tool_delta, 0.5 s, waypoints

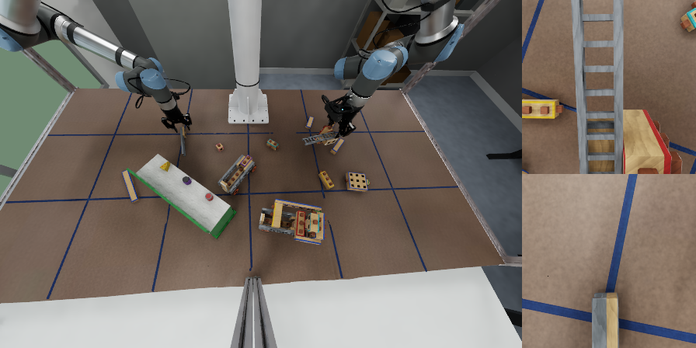R -414 742 613, 0 100 0, 96 0 27, 66. L 366 579 493, 0 100 0, -40 0 92, 63. Camera 809, 4 91 42, 100 -5 0

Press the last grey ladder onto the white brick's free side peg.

R503496520500500500501 L499500500500500500460
